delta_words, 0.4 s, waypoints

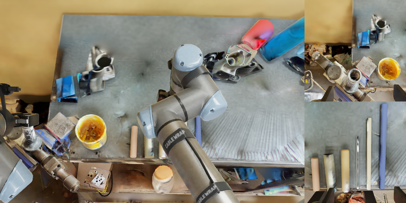R 89 1130 510, 0 100 0, 100 0 -2, 87. L -363 927 392, -1 88 48, 100 1 0, 88. Camera 1349, 0 90 43, 100 0 0

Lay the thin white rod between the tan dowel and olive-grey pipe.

R right 2 up 3 away 1 tipaway 0 open 1
